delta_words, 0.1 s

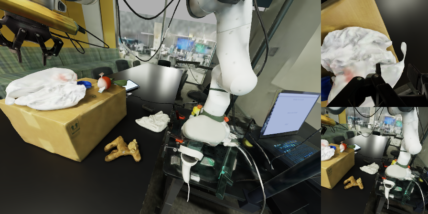R -407 107 362, -35 94 0, -62 -23 -75, 46. Camera 576, 8 52 85, 99 -15 0

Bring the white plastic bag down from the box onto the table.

R left 47 down 28 near 39 tipaway 5 ccw 8 tipleft 4 close 1
